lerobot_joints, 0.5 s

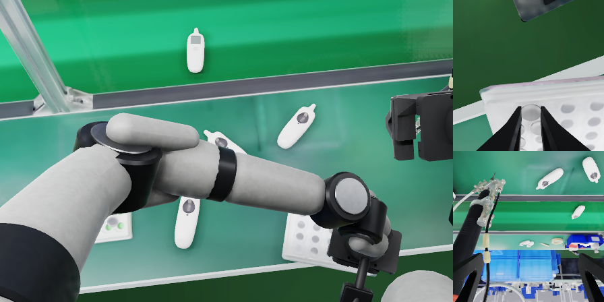R joints 47 76 108 -142 21 -68 -91, 278 -245 362, 56 2 -83, -2 100 0, 89. L joints -52 -13 -100 -83 -45 -10 -69, 203 -210 42, 4 -1 -100, 38 93 1, 18. Camera 11 20 860, 45 -4 -89, -10 -100 0
{"right_j1.pos": 46.8, "right_j2.pos": 76.5, "right_j3.pos": 108.4, "right_j4.pos": -141.8, "right_j5.pos": 21.0, "right_j6.pos": -68.3, "right_j7.pos": -90.7, "right_grip.pos": 99, "left_j1.pos": -51.9, "left_j2.pos": -13.1, "left_j3.pos": -100.3, "left_j4.pos": -82.8, "left_j5.pos": -45.0, "left_j6.pos": -10.3, "left_j7.pos": -69.1, "left_grip.pos": 20}

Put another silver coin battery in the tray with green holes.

{"right_j1.pos": 46.8, "right_j2.pos": 76.5, "right_j3.pos": 108.4, "right_j4.pos": -141.8, "right_j5.pos": 21.0, "right_j6.pos": -68.3, "right_j7.pos": -90.7, "right_grip.pos": 99, "left_j1.pos": -53.1, "left_j2.pos": -11.6, "left_j3.pos": -100.0, "left_j4.pos": -86.1, "left_j5.pos": -44.3, "left_j6.pos": -9.2, "left_j7.pos": -70.6, "left_grip.pos": 16}
